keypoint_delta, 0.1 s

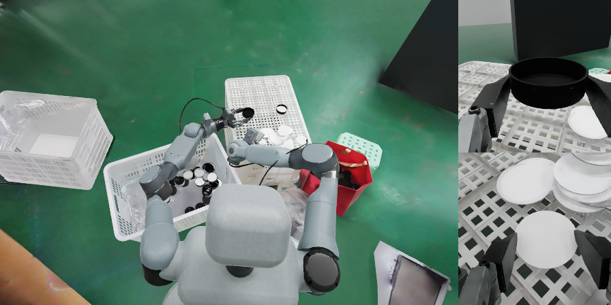R 192 1125 792, 45 66 60, 81 -1 -59, 53. L 122 1022 901, 90 -1 43, 43 0 -90, 62. Camera 1496, 2 84 54, 100 -2 0

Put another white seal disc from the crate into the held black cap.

R513446487472511493473509519 L505502493494500511504500490
